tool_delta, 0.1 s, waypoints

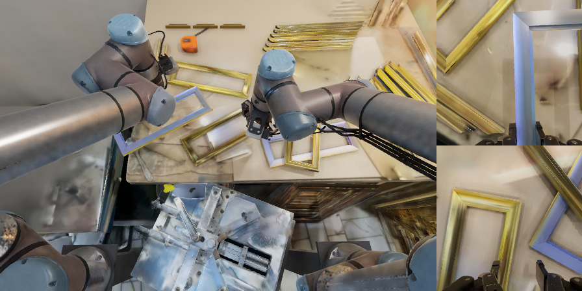R 132 686 352, 0 100 0, 64 0 -77, 47. L -193 662 427, 0 100 0, 52 0 -86, 24. Camera 750, 1 92 39, 100 -1 0

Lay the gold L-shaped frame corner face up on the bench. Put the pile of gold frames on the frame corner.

R594558497500500475499 L589562509500500500476
